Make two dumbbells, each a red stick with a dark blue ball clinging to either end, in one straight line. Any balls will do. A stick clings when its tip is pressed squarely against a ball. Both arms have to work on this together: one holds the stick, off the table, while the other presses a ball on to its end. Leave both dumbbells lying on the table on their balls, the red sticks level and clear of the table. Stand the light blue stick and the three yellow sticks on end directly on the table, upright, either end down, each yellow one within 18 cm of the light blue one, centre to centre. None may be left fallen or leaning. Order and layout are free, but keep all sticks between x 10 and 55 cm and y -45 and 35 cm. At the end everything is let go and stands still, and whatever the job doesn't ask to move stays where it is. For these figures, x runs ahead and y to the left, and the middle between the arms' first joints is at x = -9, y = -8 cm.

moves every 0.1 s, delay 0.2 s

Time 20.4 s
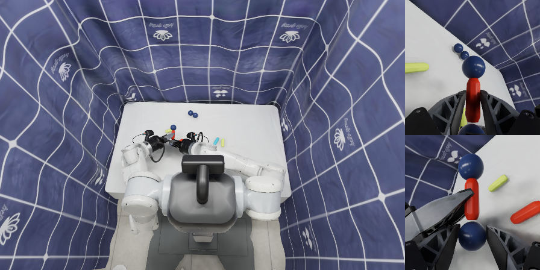C562 R453789392425546547559579517035e573749331 L456785402569534564558422479018e434761286

R501499502
R501499502
R501499502
R501499502
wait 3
R501500500501500500515
R500500498501500500515
R500501497500500500511
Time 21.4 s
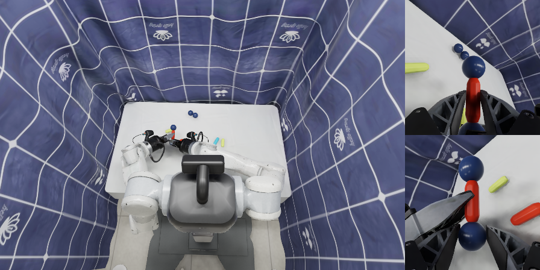C562 R453788392425546548559579518036e573749331 L456785402569534564558422479018e433761286

R499503495 Le489497496
R504500492 Le485496496
R509498489 L501502498
R517495486497501498500
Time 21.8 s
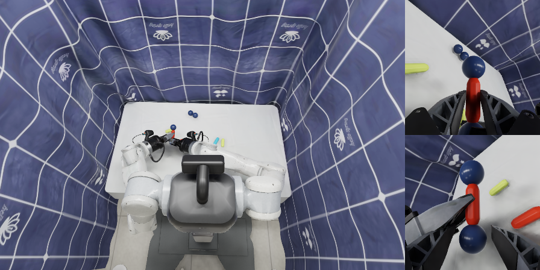C562 R454787393425545549559579518048e574749330 L455785402569534564558421479018e432761285

R523493484494503497500
R517496493487510493483 L495498508500501504490e475493505
R509504501481516489483 L489499515501503509490e464491513
R495503505478517489491 L477501529501508519490
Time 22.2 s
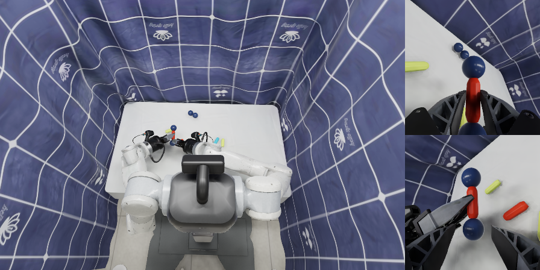C562 R462785390430552550563577509045e578747329 L455785402569535564559422479018e429760287

R490505509476519489500e445509520 L468501542501510525490
R488506512476520488500e438504523 L461501551503511529490
R486508509475519488500 L461508551503512530490e454461561
R487508511476519488500 L461515551502511529490e466458561
